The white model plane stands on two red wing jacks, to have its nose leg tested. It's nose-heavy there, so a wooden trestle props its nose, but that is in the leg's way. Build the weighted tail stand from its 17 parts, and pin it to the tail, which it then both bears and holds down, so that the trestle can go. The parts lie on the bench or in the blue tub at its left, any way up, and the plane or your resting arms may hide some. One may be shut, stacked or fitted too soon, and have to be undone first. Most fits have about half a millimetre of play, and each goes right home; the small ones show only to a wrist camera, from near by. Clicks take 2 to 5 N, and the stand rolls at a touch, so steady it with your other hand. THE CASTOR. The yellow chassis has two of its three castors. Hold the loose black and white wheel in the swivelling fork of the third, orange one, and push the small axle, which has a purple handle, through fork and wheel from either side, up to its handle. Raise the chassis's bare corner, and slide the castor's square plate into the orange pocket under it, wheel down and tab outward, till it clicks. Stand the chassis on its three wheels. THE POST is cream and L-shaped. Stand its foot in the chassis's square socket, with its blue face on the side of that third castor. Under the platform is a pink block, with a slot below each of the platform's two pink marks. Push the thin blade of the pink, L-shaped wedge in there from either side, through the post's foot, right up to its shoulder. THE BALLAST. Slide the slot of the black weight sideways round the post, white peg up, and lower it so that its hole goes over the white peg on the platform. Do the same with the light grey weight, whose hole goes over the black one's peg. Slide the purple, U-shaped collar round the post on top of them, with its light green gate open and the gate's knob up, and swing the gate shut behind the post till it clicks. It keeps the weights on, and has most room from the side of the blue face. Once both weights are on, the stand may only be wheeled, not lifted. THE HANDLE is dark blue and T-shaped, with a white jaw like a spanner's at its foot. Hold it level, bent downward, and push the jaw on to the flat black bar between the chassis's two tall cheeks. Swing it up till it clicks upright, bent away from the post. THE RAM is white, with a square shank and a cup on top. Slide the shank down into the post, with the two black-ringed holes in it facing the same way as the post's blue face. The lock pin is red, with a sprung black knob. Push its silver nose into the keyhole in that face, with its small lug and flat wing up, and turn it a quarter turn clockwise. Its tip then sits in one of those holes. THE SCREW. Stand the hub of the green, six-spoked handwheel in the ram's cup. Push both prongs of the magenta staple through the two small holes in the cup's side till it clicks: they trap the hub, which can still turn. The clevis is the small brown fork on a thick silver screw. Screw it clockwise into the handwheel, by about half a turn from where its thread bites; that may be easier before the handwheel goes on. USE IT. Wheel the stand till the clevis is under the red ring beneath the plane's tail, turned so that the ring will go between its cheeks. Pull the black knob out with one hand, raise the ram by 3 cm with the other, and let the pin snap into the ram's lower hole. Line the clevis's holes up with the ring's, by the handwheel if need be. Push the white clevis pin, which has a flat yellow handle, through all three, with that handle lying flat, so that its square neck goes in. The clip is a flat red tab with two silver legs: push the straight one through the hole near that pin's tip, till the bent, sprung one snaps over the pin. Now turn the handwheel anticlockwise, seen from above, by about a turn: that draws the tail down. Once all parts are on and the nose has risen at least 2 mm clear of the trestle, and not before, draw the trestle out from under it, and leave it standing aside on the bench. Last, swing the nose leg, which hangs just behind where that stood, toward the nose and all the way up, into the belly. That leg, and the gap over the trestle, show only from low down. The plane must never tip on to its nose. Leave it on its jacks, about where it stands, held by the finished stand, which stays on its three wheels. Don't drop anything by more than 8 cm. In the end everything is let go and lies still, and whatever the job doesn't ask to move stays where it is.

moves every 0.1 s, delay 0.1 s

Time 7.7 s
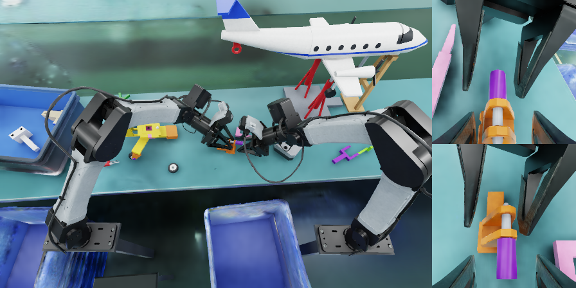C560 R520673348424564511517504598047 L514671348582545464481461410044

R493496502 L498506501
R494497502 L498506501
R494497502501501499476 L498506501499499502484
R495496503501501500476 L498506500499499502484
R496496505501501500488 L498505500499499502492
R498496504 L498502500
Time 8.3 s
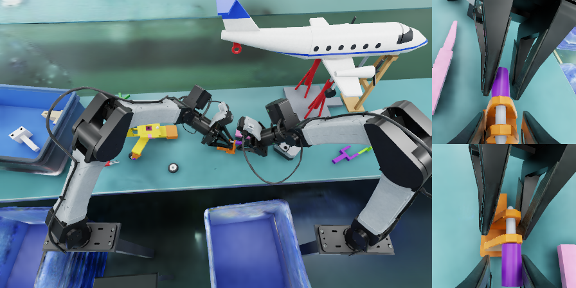C560 R519673348425565511517503598024 L514672348582546464482461410029

R499498502 L498501499
L499501499
R500500499500500500482 L499501499500500500486
R500500499500500500482 L499501499500500500486
R500500499500500500494 L499500499500501500492
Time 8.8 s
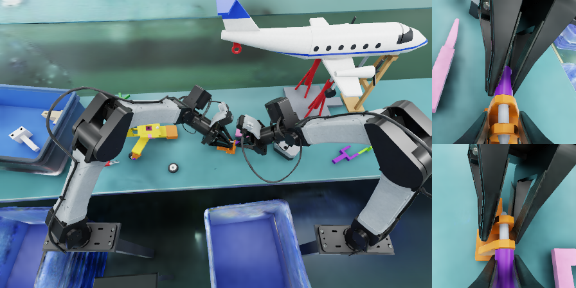C560 R518672348425565512518503598012 L514672348581546465483460410023

R500500499500500500494 L499500499500501500492
R500500499500500500494 L499500499500501500492
hold
hold
hold
hold
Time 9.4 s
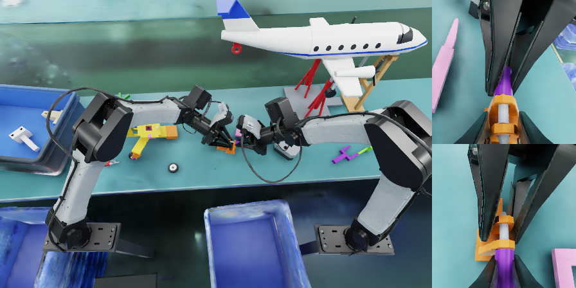C560 R518672348425565512518503598012 L514672348581546464483460410023

R503501500 L498501502500499500490
R505501500499501499490 L496502504
R507502500 L495503503499498502490
R509503499498501499490 L496504502
R511504499498502498490 L496504503
R512505497498501498490 L495504503
R513506496497501497490 L495505504499498502490
R514507496497502497490 L494505504499498502490
R513506497498502498490 L494505504499498502490
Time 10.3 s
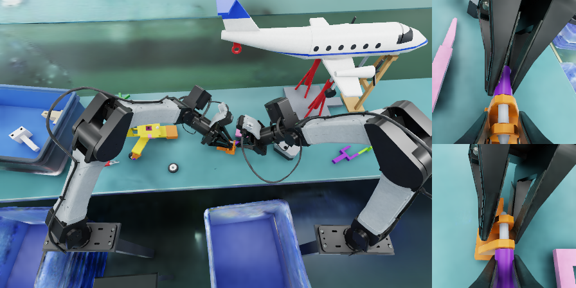C560 R518672348425565512518503598012 L513672348581546464482460410023

R513506497498501498490 L494505505499498502490
R514507497498501497490 L494505505499498502490
R513507497498502497490 L495505505499497502490
R513506498499502498490 L496505505500497502490
R513507498498502497490 L495506504499497503490
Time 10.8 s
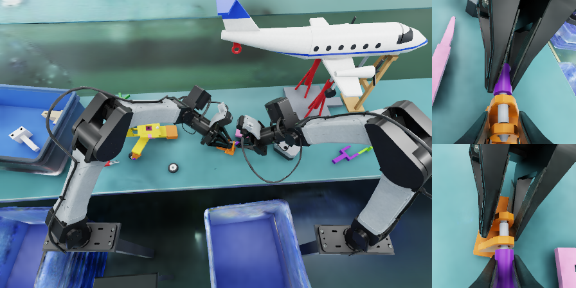C560 R518672348425565511518504598012 L513672348581546463482459410023

R512507498498502497490 L496505504500497503490
R508506499 L497505504500498503490
R506506500 L497505504500498502490
R504505500 L497504504
R503505500 L497504503
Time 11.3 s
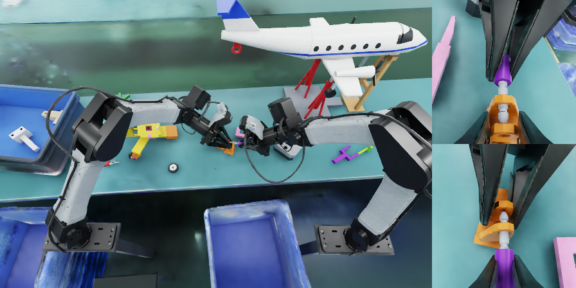C560 R520672347425565511518505598012 L513672348581545463482458411023

R503505500 L497504503
R503505500 L497504503
R503505500 L498504503
R503505500 L498505503
R503505500 L498504503
R502504500 L498504503
R502504500 L498504503
R502504500 L498504503
R502504500 L498505503
R502504500 L498504503
R502504500 L498505503
R502504500 L498504503
R502504500 L498504503
R504505499 L497504503
R507505498 L496504503
R509505497500500499490 L497504501
R510504497 L499503500502500501490
R511504497500499500490 L500503500
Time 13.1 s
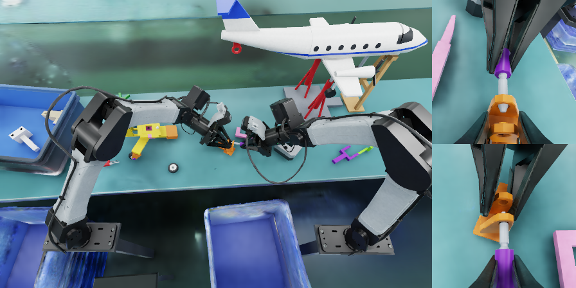C560 R522672347425565511519505598012 L512672348581545463483458411023

R510503498 L501502500
R508500498501499501490 L502502499
R495483503505495507490 L503501499503501500490
R492480503506495508490 L503501499
R493479502505495508490 L503501498
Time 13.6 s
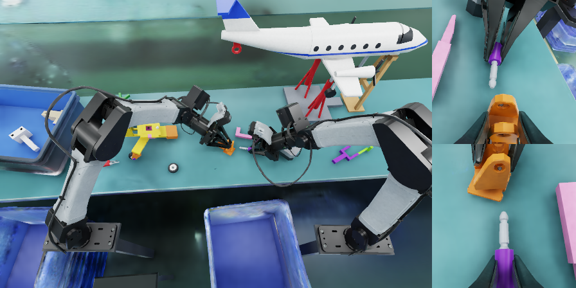C560 R530678345430571511522507597012 L512672348581545463483457411023

R494479501505496508490 L504501498
R494478502504496508490 L504500498
R493479502504496508490 L504500498
R491478503504496508490 L504501498
R490478503504496508490 L504501498
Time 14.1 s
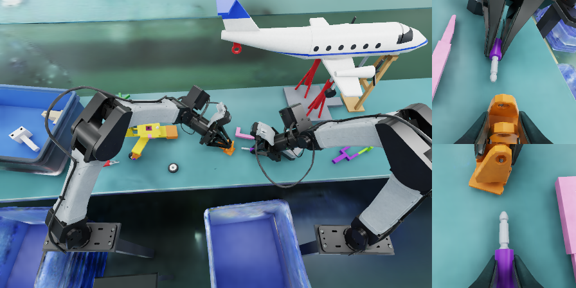C560 R531678345430570511521506598012 L512672348581545463483457411023

R490478503504497508490 L504501498
R490478504504497508490 L503501498
R489478504504497508490 L503500498
R489479504504496508490 L503501498
R489480504504496507490 L502501499
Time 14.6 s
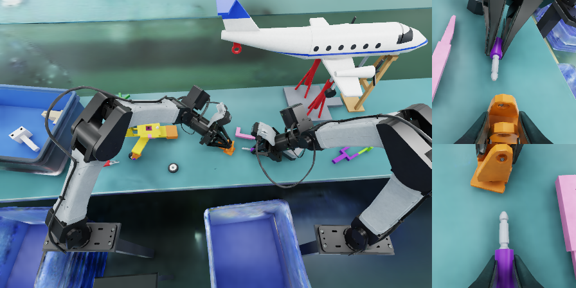C560 R532677345429570511521506598013 L512672348581545463482458411023

R490483502503497506490
R491487502502497505490
R493491502501498503490
R494495502
R495495503
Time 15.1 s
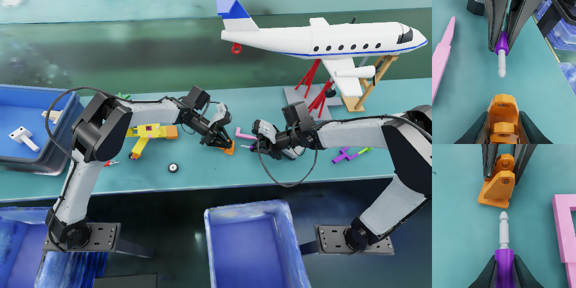C560 R530674345425565511519505598013 L512672348581545463482459410023

R497498502
R499499502
hold
hold
R500502499
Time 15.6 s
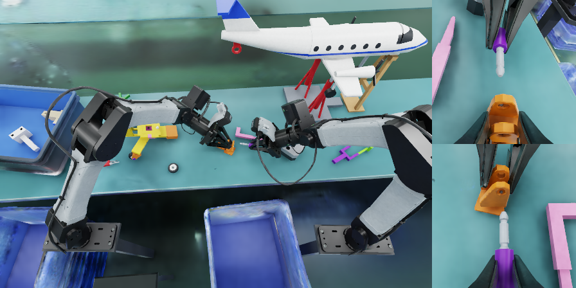C560 R529672346424564512518504598013 L512672348581545463482460410023

R501502499
R501502499
R501502499 L500500500500500501514
R501502499 L500500500500500501509
R501502500 L501499500500500500505
R501502500 L503492496498502496500
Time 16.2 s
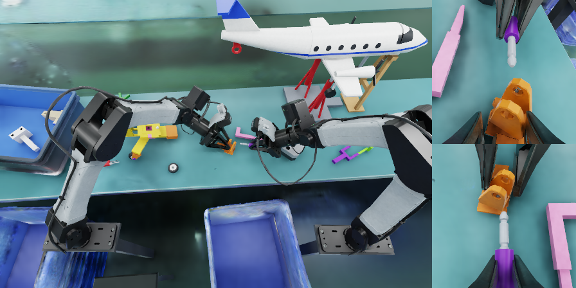C560 R529672346425565512518504598013 L512675349580550467487461409033

L503490495497503495500
L503490495497503495500
L503490495497503495500
L503491495497502495516
L503492497498502496516
L501495498498501498508
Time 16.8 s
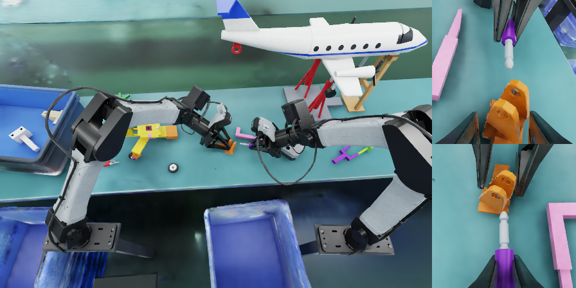C560 R529672346425565512518504598013 L512674348581548466484461409043

L501497499
L501498500
hold
hold
hold
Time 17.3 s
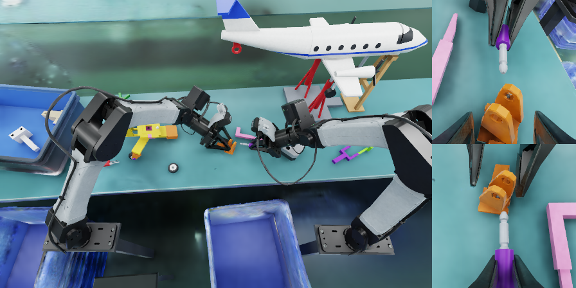C560 R529672346425565512518504598013 L512673348581546464483460410047

L487493505
L473488509499501501500
L476485509
L477477518506501496500
L478472519509500496500
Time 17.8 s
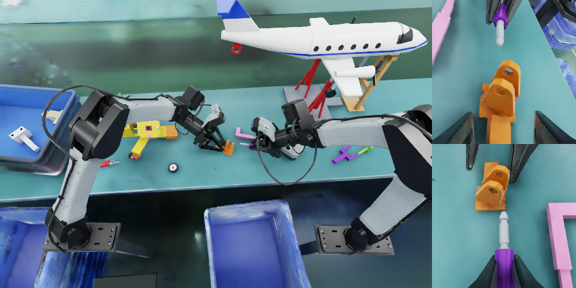C560 R529672346425565512518504598013 L505674347579546460485452414047

L480475513512501503500
L482477508515501509500
L485479504519503514522
L483481502521503518522
L482483500522504521511
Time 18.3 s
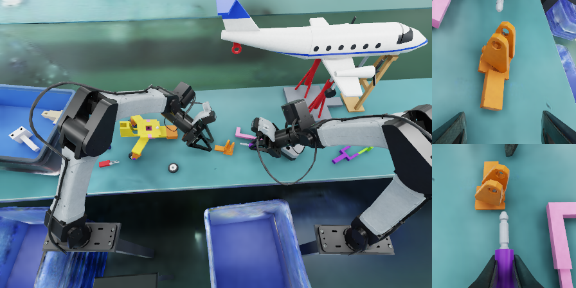C560 R530672346425565512519504598013 L495673347572558460492450414064

L482485497521505523500
L480487497521505523500
L479488499521504523500
L478487499520503524500
L476487497518503525500
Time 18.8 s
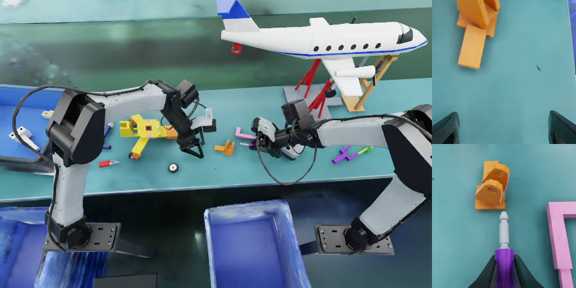C560 R530673346425565512519504598013 L487672342547581466501461408069

L475488497518502525500
L476488499518502525500
L476486500518502525500
L476485500518502525500
L477484501519501524500
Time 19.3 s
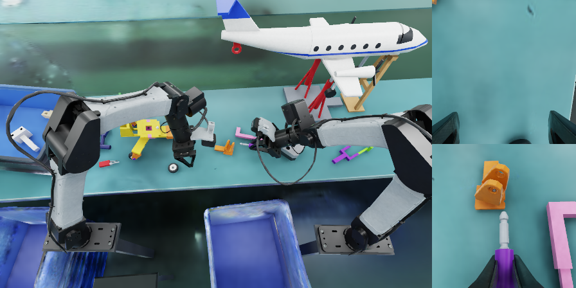C560 R530673346425565512519504598013 L478672334514595473507472404069

L478483502519501523500
L484482507517501516500
L486482508516501513500
L487482508515501512500
L488482505514501512500
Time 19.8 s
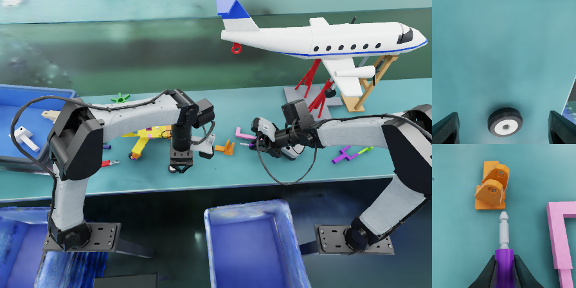C560 R530673346425565512519504598013 L470672330487597482510483402069

L492483506513501510500
L494484506512501508500
L495486506511502507500
L495488504510503507500
L496489503510503508500
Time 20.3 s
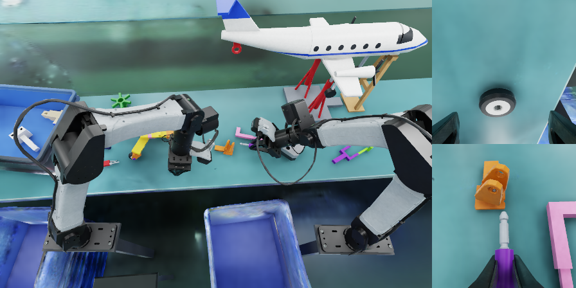C560 R530673346425565512519504598013 L467671327473596488510491401069

L496490504509502507500
L498491506508502504500
L499493509507502502500
L500493509506502502500
L500493508506502502500
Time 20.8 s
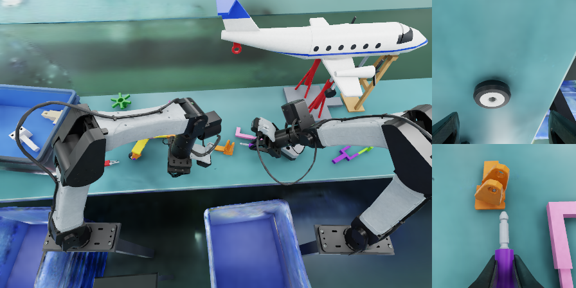C560 R530673346425565512519504598013 L466670326468594492509494401069

L500493508506502501500
L500495506505501501500
L500496504503501500500
L501496503
L501497501
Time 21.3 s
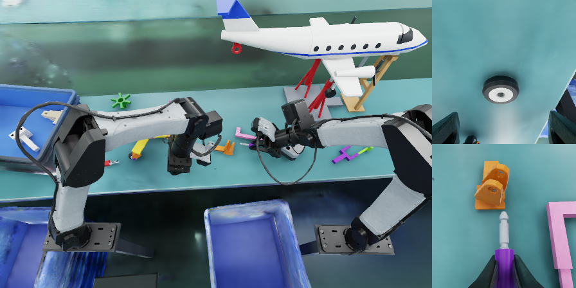C560 R530673346425565512519504598013 L465669328466594496508499400069

L501497500
L501498500
L501498500
L501498500
L501498500
L501498500
L501498500
L501498500
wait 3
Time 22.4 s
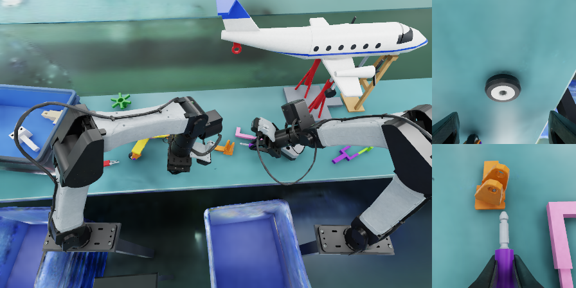C560 R530673346425565512519504598013 L466668328466594497508500400069

hold
L499508501500499500500
L497515503
L495515502500499501500
L489519499499499503500
L487520497498499504500
L486519496498499504500
L486518497498499504500
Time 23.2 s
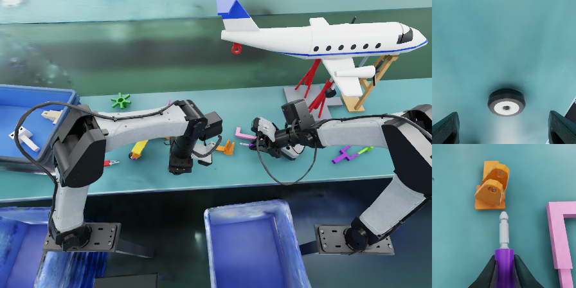C560 R530673346425565512519504598013 L467672329469595499508501400069

L486517497498499504500
L486516498498499504500
L485516498498499505500
L485514498498499505500
L485514497497499505500
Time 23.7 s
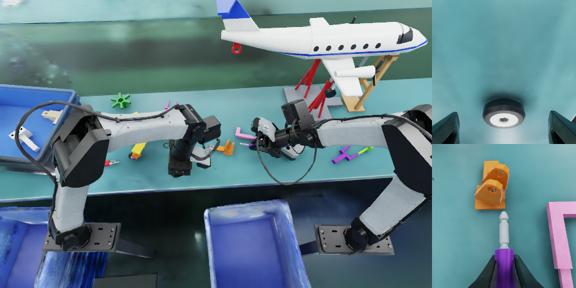C560 R530673346425565512519504598013 L465675328468595498508501400069

L486512498498500505500
L487511498498500504500
L488511499498500504500
L488510499498500504500
L488509499498500504500
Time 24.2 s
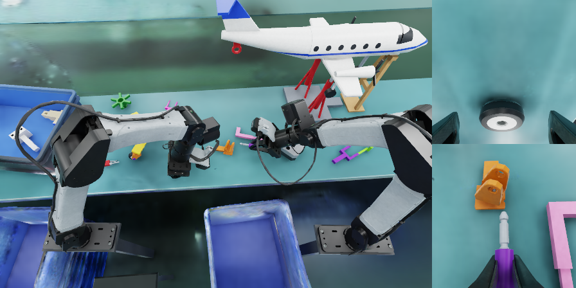C560 R530673346425565512519504598013 L464676328468595498508500400069

L489509499498500504476
L491508500499500503476
L494506500499500503489
L496504499
L498504500
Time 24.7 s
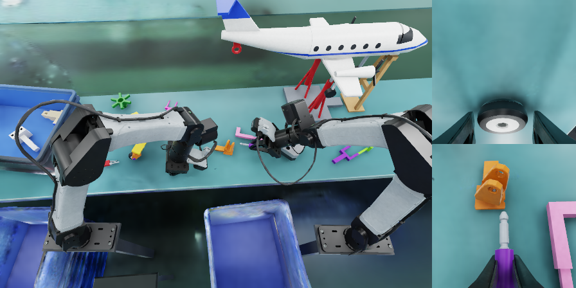C560 R530673346425565512519504598013 L462677328466594497508500400046

L499504500
L499504500499500501478
L499504500499500501478
L500503499500500501489
L500503499500500500490
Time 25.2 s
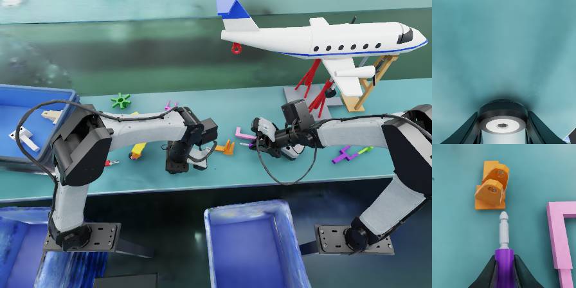C560 R530673346425565512519504598013 L462678328465594497508500400035

L500503499500500501490
L499502499
L499502499
L500503500
L500503500
L499502499
L499502499
L499502499
L499502499
L499502500
L499502500
L499502499
L500502499
L499502499
L499502500
R495498498502500499490 L501488499499499499490
R490496496504501498490 L504474498498498498490
R491496497504501499490 L518468501497496489490
R495496498 L538465508499494477490
R500496499 L546468510499493471490
R501497498 L550468511499493467490
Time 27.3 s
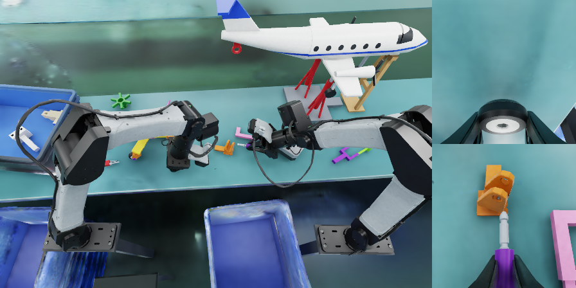C560 R527673346426566513518501598013 L465674329470595493511497401035

R500497498 L552468511499494465490
R500496498 L552467511499495465490
R500495498 L552464512499497464490
R499495499 L552463512499498464490
R499496500 L549460511499499464490
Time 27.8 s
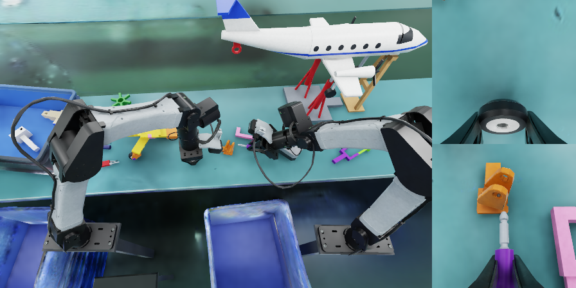C560 R528673345426566514519501598013 L482674335505600492517491402035

L546459509498501465490
L542458506498503465490
L538459505498504466490
L535457503498506467490
L533453503499507467490
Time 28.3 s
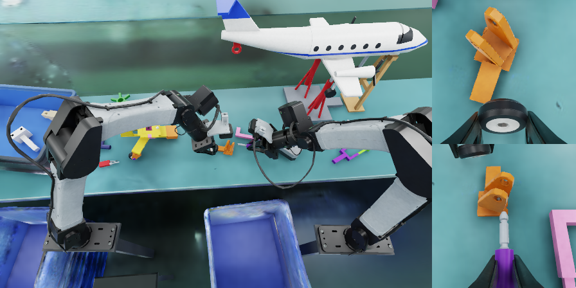C560 R527672345426565515520500598013 L498671343543590494514487402035

L530450502500509467490
L527449501501510467490
L523448499502511467490
L520448498503512468490
L516451495504514469490
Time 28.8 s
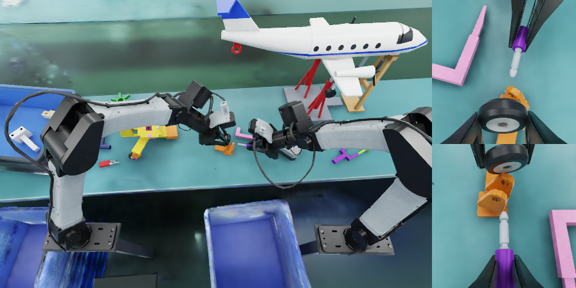C560 R527672345426565515520500598013 L510665350572569494504488401035

L513453495505515470490
L507467491505516472490
L502480490505517474490
L498494486501514483490
L495503485497511491490
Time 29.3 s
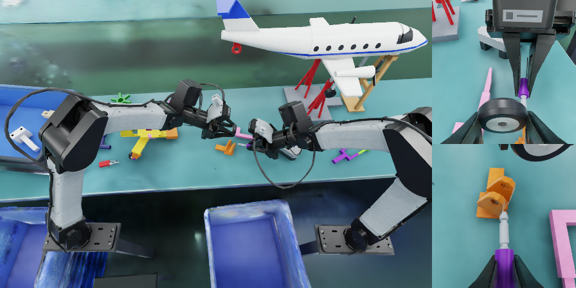C560 R527672345426565515520500598013 L514658353591541490489501401035

L496501486497508494490
L498494490499507494490
L497493492499506495490
L497494493499505496490
L497495493500505496490
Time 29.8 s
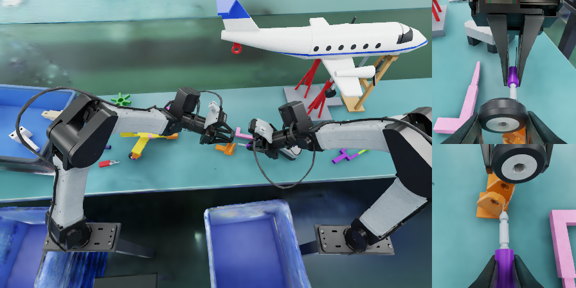C560 R527672345426565515520500598013 L513663350592537485484498401035

L498495493500504496490
L498492494500504496490
L498491494500504497490
L498491494499504497490
L498491494500504497490
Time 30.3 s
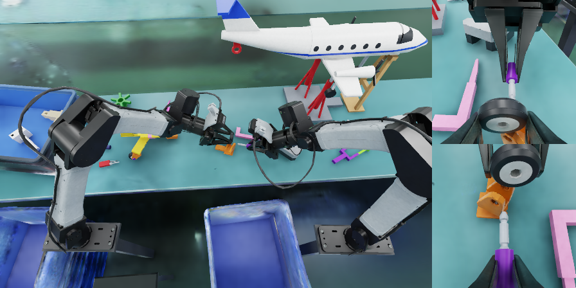C560 R527672345426565515520500598013 L513664350592536484484499401035

L498491494500504497490
L499491494500504497490
L499491495500503497490
L500491496500503498490
L500491498
L500492500
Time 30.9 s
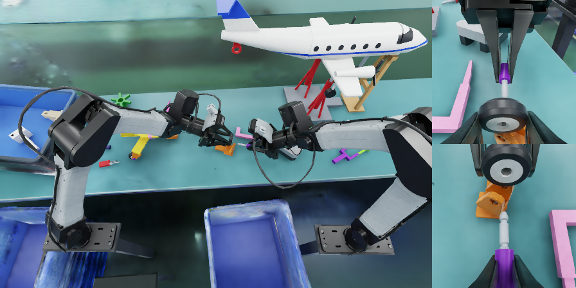C560 R527672345426565515520500598013 L512664348592535481481498402035

L501492502
L501492502
L501492502
L502492502
L502492502
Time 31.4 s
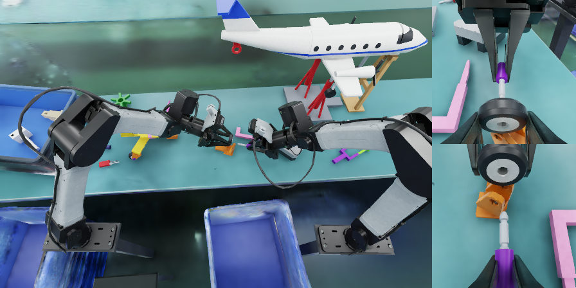C560 R527672345426565515520500598013 L512664348592535480480497402035

L502492502
L502492503
L502492503
L502493503
L501495502
L501498501
